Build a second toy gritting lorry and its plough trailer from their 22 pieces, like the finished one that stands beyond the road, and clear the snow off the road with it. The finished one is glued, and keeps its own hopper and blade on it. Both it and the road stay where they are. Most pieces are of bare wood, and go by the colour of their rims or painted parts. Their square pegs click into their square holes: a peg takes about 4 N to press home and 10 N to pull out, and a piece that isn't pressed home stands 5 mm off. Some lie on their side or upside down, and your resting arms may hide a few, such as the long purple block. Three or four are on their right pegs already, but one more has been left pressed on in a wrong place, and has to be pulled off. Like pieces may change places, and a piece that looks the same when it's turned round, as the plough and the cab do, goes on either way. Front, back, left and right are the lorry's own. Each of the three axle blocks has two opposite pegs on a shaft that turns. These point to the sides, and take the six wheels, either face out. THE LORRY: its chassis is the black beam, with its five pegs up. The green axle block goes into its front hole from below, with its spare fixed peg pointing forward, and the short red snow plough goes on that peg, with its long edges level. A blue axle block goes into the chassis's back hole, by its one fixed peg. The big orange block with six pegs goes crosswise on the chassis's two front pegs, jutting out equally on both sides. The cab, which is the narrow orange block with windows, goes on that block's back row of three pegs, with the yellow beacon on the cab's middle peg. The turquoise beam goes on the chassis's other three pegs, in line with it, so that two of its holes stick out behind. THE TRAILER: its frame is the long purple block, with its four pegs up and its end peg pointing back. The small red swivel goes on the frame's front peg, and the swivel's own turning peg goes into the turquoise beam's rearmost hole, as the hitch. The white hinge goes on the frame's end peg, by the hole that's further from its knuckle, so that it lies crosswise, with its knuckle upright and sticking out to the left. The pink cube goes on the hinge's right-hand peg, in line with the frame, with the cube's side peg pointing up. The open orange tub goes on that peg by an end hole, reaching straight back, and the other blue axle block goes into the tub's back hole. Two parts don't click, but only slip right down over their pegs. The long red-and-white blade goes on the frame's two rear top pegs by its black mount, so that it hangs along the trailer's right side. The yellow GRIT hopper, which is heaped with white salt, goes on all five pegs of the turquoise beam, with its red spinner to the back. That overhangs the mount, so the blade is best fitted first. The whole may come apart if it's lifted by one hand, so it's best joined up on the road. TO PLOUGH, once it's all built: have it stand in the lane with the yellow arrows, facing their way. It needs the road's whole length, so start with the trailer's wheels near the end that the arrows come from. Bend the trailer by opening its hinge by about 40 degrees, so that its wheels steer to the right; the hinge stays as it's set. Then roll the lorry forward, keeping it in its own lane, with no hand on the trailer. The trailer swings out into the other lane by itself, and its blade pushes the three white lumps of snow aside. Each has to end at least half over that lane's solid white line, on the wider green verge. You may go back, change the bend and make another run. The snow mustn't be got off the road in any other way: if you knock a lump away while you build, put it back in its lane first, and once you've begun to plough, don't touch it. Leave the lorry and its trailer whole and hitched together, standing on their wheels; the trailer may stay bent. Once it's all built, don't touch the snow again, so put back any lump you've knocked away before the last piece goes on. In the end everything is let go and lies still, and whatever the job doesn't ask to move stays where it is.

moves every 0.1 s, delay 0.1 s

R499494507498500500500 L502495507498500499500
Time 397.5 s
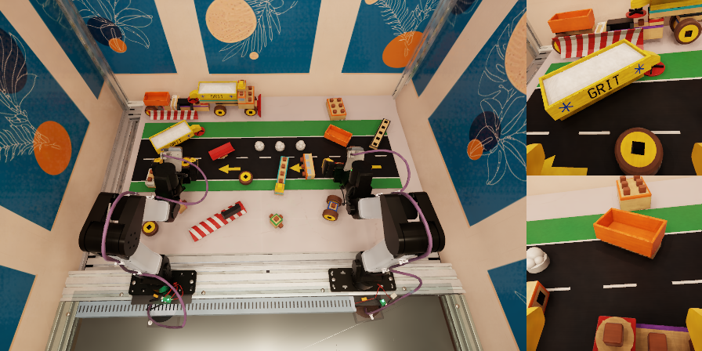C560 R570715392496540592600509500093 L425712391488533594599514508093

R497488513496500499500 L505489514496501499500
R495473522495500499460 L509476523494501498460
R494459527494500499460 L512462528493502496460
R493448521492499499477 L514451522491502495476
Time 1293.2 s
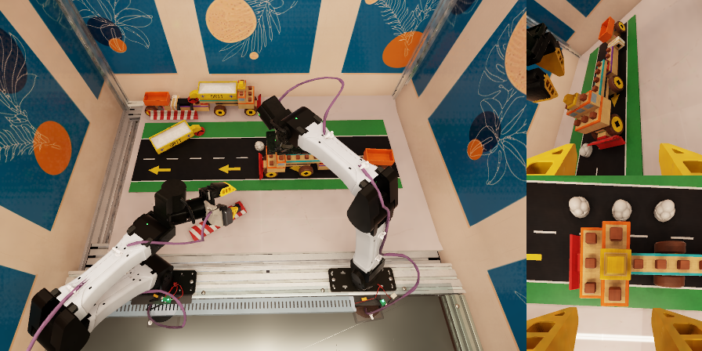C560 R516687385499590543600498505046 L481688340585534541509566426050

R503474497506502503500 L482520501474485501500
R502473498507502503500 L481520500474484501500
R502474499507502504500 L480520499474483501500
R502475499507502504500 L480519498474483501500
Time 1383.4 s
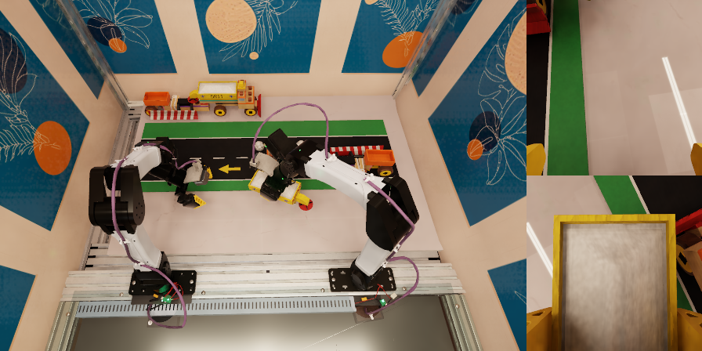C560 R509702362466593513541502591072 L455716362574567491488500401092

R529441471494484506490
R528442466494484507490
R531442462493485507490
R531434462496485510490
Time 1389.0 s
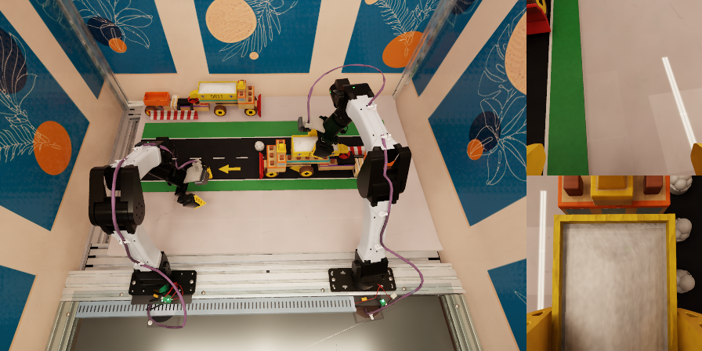C560 R540697394451587497498502600072 L455716362574567491488500401092

R499494498
R499494498
R499494498
R500495498
R500495499
R500495499
R500495499
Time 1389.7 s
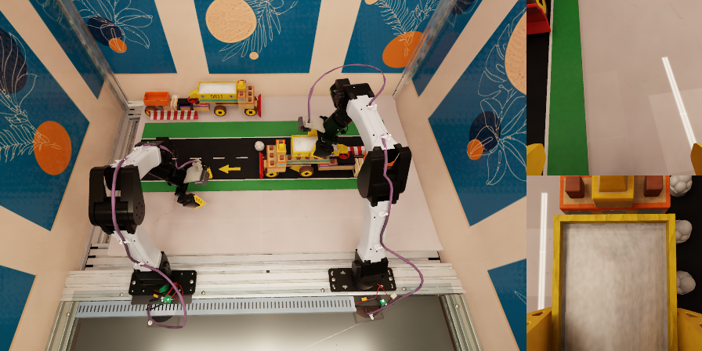C560 R540697394450587497498503600072 L455716362574567491488500401092

R500495499
R500496499
R500496499
R497498499
R494501499
R492503499502500500490
R491503500503501500490
R491500503505501500490
R489498504506501500490
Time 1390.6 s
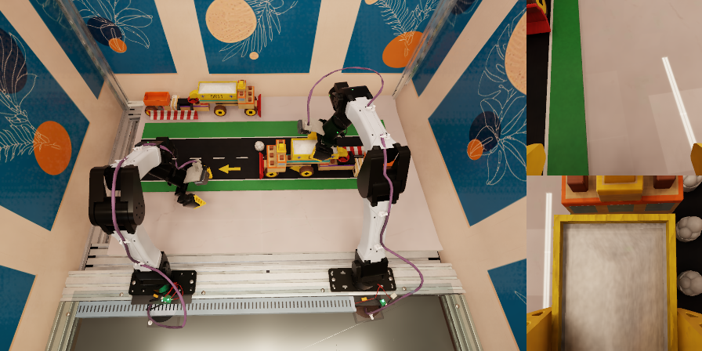C560 R540701392451587494498506600072 L455716362574567491488500401092

R489496505507501500490
R491495504506501500490
R493494504506501500490
R495494504505501500490
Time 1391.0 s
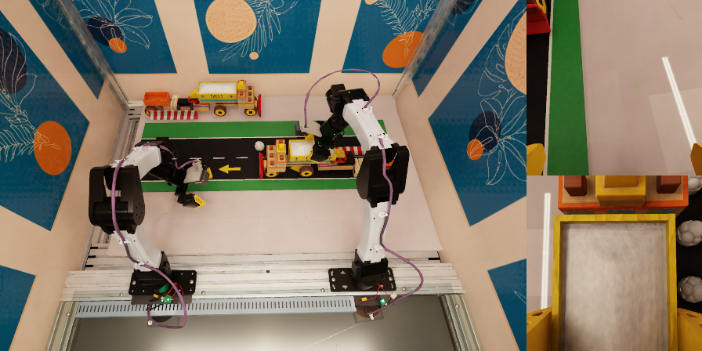C560 R538702392450587495498505600072 L455716362574567491488500401092

R495494504505501500490
R495494504505501500490
R495494504505501500490
R495494504505501500490
R495494504505501500490
R495494504505501500490
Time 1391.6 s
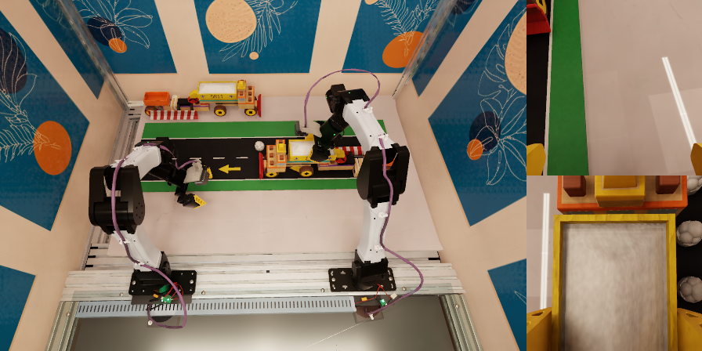C560 R538702392450587496498504600072 L455716362574567491488500401092

R496494504504501500490
R497494503503501500490
R498494503503501500490
R498494503503501500490
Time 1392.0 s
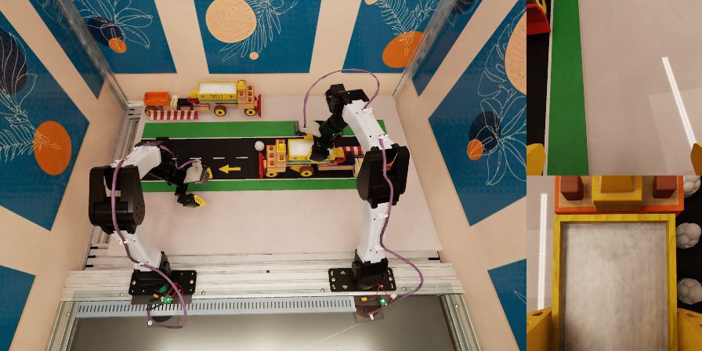C560 R537701393450587497498503600072 L455716362574567491488500401092

R498494503503501500490
R498494502503500500490
R498494502503500500490
R498494502503500500490
R498494502503500500490
R498494502503500500490
R498494502503500500490
R498494502503500500490
R498495502
R499497502
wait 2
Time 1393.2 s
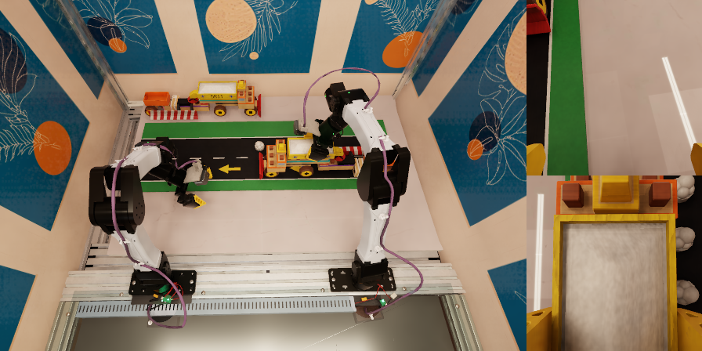C560 R537700393450586499498501600072 L455716362574567491488500401092

hold
R499503501
R498506501
R498506500
R499506499
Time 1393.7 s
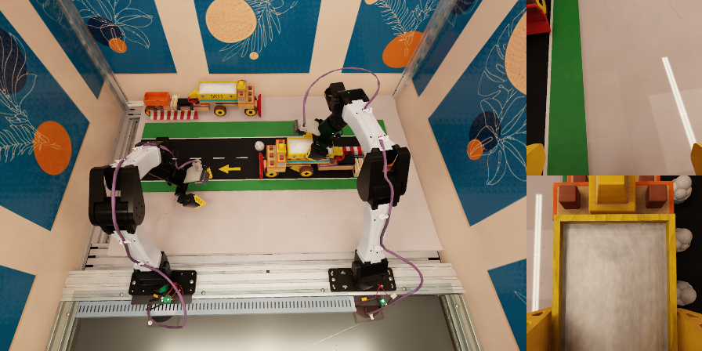C560 R536700394450586499498500600072 L455716362574567491488500401092

R501504499
R501503499
R501503499
R501503498
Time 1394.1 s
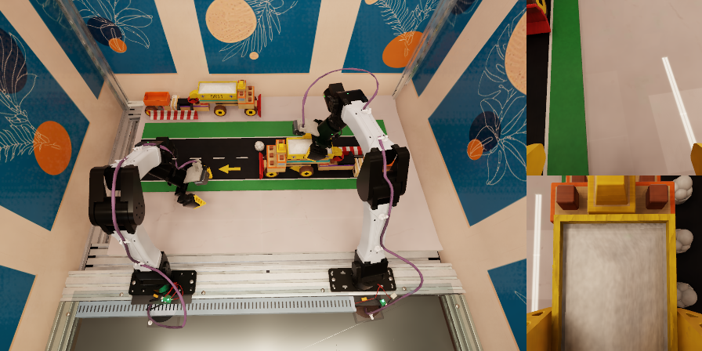C560 R536701394450586499499500600072 L455716362574567491488500401092

R501503498
R501503498
R501502498
R501502498
R501502499
R501502499
R501502499
R501502499
R501502499
R501502499
R501502499
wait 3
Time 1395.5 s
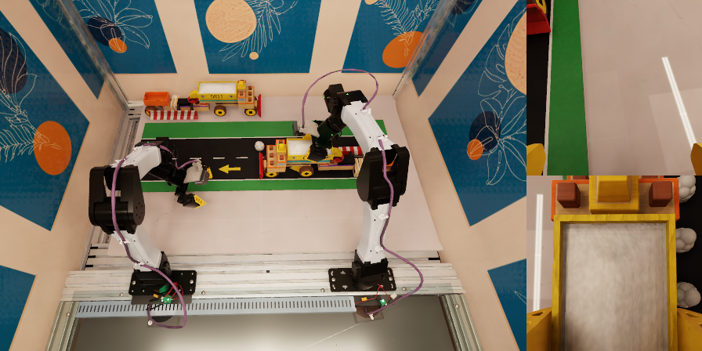C560 R536701393450586499499500600072 L455716362574567491488500401092

hold
R501502500
R501503500
R501504500
R501503501
R501503500
R501503500
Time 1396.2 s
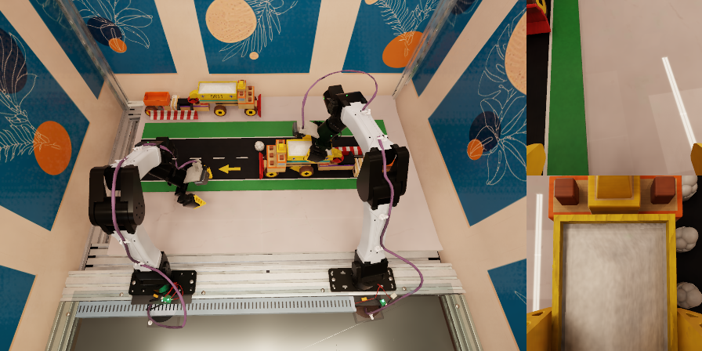C560 R536703393450586499499500600072 L455716362574567491488500401092

R501503500
R501503500
R501502500
hold
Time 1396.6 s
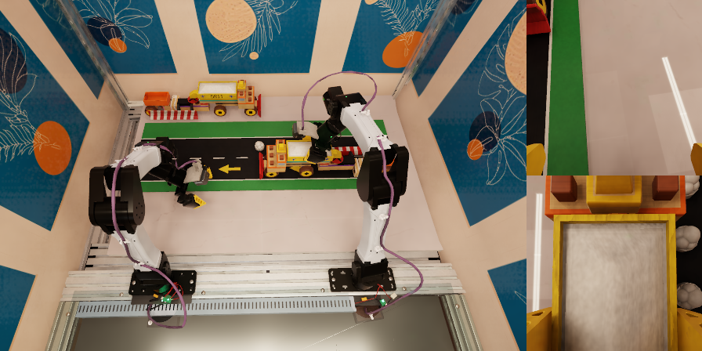C560 R536704393450586499499501600072 L455716362574567491488500401092

R501499500
R501498500
R501498500
R501498500
R501498500
R501498500
R501498500
R501498500
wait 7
R501502500500500499490
R501505500
R501507499
R501508499499500498490
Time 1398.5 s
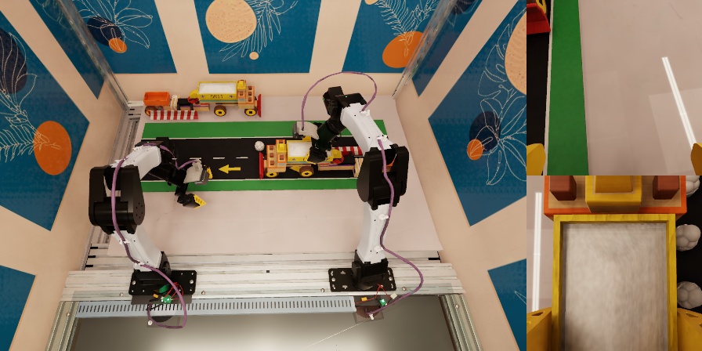C560 R536704393450587499499500600072 L455716362574567491488500401092

R502509499
R501508499
R500506500
R500505500500500499490
R500504500
R500504500
R500503500
R500504500
R500504500
R500504500
R500504500
R500504500
R500504500
R500503500
R500503500
R500503500
R500503500
R500503500
R500502500
R500502500
hold
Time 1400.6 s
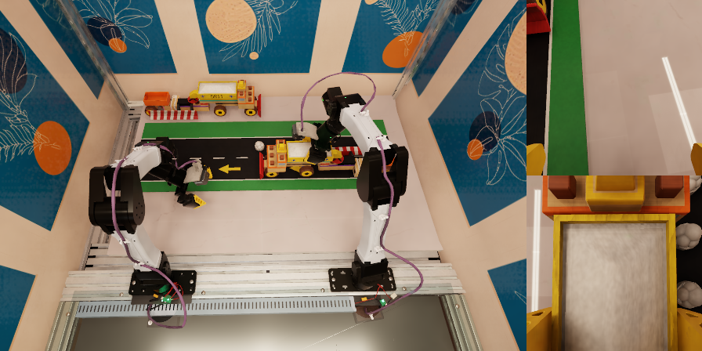C560 R536704393451587499498500600072 L455716362574567491488500401092

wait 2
R500501500500500501522 L503503501497498508500
R500501500500500501522 L507507501494497515500
R504494501500500501519 L510509505493493521500
R509487501 L510508510496490524500
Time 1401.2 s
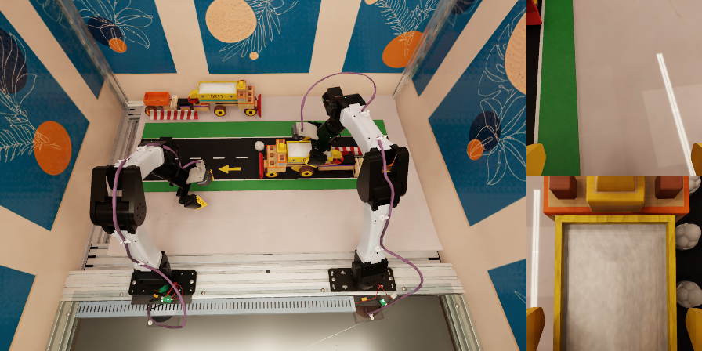C560 R536704393451587500498499600092 L457718359568572485488491401092

R516477501 L507506518500486526500
R523467501499500500500 L506502524504483526500
R535472501500500496500 L506497529508482524500
R541483498499500493500 L507493531511481521500
